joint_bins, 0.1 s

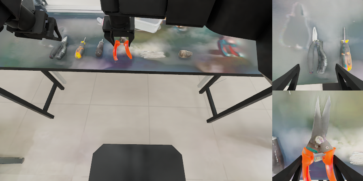R joints -85 -5 95 -68 -107 -72 64, 612 82 36, 8 0 -100, 1 -100 0, 56. L joints 66 -61 -69 107 77 40 -68, 588 331 78, 42 -3 -91, -7 -100 0, 68. Torso joints 120. Base. Camera 219 24 363, 49 -1 -87, 1 -100 2

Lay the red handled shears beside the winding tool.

129 127 128 129 128 128 127 38 128 128 128 128 128 128 128 178 128 128 128 128
